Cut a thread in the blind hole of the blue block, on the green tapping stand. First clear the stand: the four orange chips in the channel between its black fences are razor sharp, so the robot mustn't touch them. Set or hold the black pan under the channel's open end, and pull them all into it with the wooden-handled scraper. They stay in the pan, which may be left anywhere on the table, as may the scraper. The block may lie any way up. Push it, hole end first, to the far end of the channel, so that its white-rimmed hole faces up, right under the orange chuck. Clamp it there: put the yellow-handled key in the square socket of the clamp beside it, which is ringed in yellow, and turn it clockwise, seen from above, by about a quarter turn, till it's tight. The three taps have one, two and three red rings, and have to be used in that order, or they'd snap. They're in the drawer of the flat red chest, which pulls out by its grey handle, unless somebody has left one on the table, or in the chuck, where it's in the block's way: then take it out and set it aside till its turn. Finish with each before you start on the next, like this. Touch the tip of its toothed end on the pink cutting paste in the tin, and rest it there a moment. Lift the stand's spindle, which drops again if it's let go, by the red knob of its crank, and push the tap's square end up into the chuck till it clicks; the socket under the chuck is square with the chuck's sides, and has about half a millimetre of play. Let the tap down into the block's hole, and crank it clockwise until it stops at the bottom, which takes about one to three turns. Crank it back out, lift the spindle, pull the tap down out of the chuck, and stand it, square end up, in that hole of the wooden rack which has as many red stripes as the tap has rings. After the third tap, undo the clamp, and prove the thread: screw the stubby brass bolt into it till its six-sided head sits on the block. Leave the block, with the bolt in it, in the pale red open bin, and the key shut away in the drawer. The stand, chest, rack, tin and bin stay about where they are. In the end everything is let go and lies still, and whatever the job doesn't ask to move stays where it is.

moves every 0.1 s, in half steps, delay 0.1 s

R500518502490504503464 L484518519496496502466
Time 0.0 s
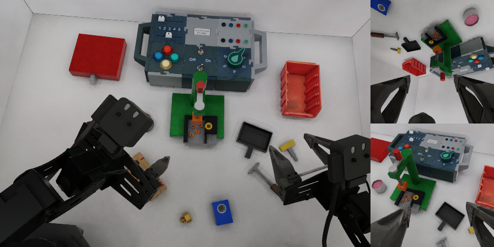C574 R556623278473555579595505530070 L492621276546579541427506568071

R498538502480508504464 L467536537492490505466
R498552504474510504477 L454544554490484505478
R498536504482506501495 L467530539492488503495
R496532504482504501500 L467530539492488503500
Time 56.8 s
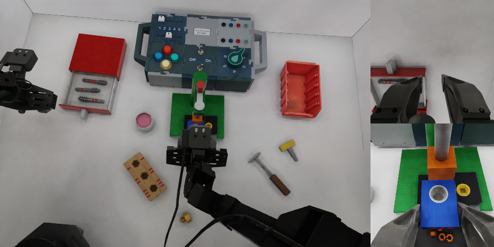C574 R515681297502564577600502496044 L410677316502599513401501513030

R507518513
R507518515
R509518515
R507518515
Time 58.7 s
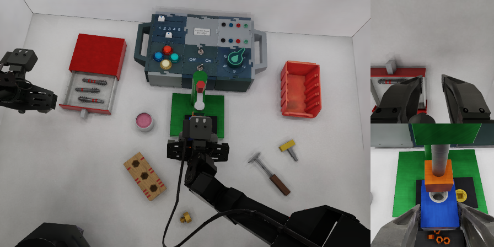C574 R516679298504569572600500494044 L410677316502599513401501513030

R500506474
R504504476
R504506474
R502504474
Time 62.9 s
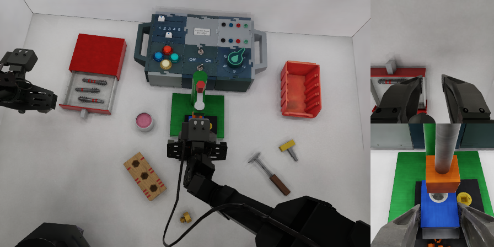C574 R516683301504565576600499495044 L410677316502599513401501513030

hold
R500500502500500502521 L505504508496484498494
R502500502500500500521 L513506513492470495494
R502500502500500500519 L520508518489462491500
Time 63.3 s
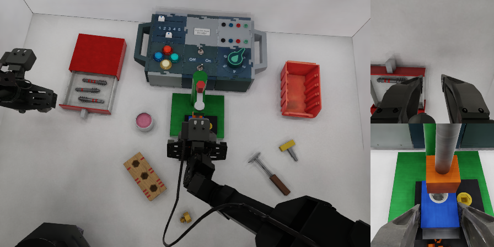C574 R516683301504565576600499495053 L410677316502599512400502506027

R500502496 L524508520489462491500
R503474484 L522508520489462491500
R508448471 L522508520489464491500
R510444469 L517506515491474493500
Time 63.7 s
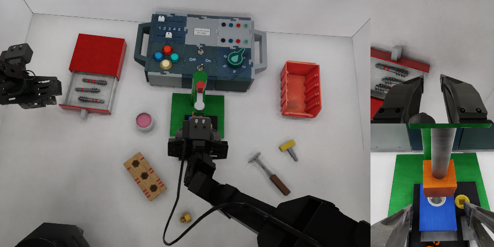C574 R517681301505565576600499494064 L413678319505600507402506481025

R530458469490486505500 L516506519491472493500
R552472474483474509500 L518506521491466491500
R577480482479474510500 L520506520491466493500
R591488487477480508500 L519506516491470493500
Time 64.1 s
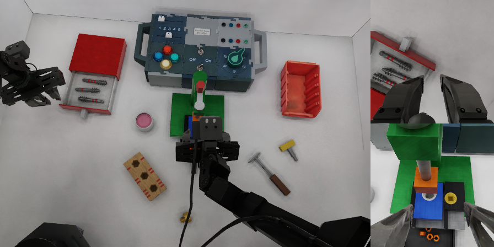C574 R521673297495569572600503504064 L416679321509600503408509461025

R587494483478480506500 L517506517491474493500
R585500479476482506500 L515506517491474493500
R587504481476486504500 L515504517493472493500
R587508479476488500500 L515504517494472495500
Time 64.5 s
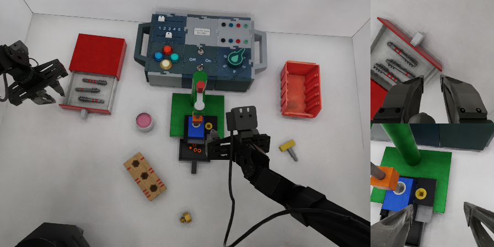C574 R536671297485577562599508514064 L418680324513599500417511445025

R585512479472486498500 L517504517491470493500
R585516479470482496500 L519506516489470493500
R571516480474486496500 L517506515491476493500
R567516484471484492500 L517506517491472493500
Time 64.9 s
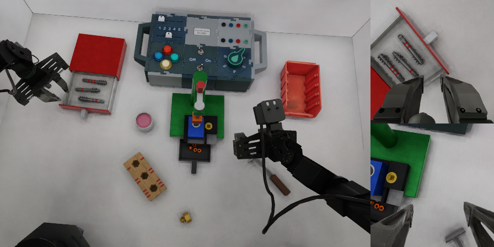C574 R551673295481586548597510520064 L420680326517599498430511430025

R567518488467482491500 L520506518491464491500
R551516492475488492500 L517506513494476495500
R553522492473488490500 L517504515494474495500
R555526487469484487500 L520504518491468493500
